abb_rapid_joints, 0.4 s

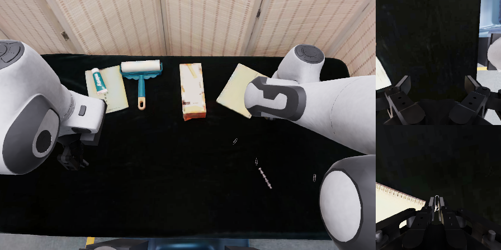R joints -3 18 2 -129 2 148 48, 544 -256 80, 1 3 -100, -100 9 -1, 7. L joints -1 -40 1 -154 1 111 45, 317 255 289, -6 1 -100, -100 0 6, 85. Camera 152 -9 867, 38 3 -92, 7 -100 -1
T_ROB_R: MoveAbsJ [-3.0,18.5,1.7,-129.2,2.1,148.2,47.6], vmax, fine, tool0;
T_ROB_R: g_MoveTo 7.1;
T_ROB_L: MoveAbsJ [-0.5,-39.7,0.7,-154.5,0.8,111.3,45.0], vmax, fine, tool0;
T_ROB_L: g_MoveTo 84.9;

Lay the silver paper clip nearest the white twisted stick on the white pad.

T_ROB_R: MoveAbsJ [-0.1,26.6,3.0,-116.4,-1.9,142.8,44.3], vmax, fine, tool0;
T_ROB_R: g_MoveTo 0.0;
